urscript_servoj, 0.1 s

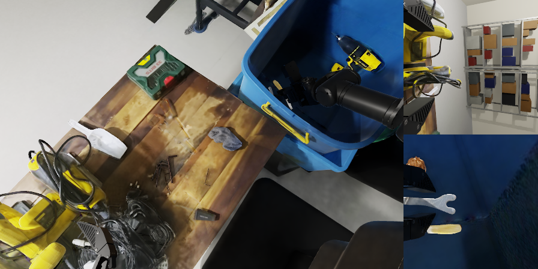R joints 17 -40 -4 -69 -51 29 -1, 296 -578 -222, 40 -15 -90, -34 -94 0, 38. L joints 6 8 14 -156 12 70 -11, 482 234 269, 95 -15 -28, -15 -99 0, 108. Camera 282 27 764, 18 -25 -95, -82 -58 0
servoj([0.2902, -0.7021, -0.0727, -1.2023, -0.8930, 0.5125, -0.0143]) # right
rq_move(166) # right
servoj([0.1054, 0.1439, 0.2435, -2.7200, 0.2157, 1.2268, -0.1898]) # left
rq_move(0) # left

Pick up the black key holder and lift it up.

servoj([0.2911, -0.6967, -0.0767, -1.2111, -0.8903, 0.5070, -0.0251]) # right
rq_move(161) # right
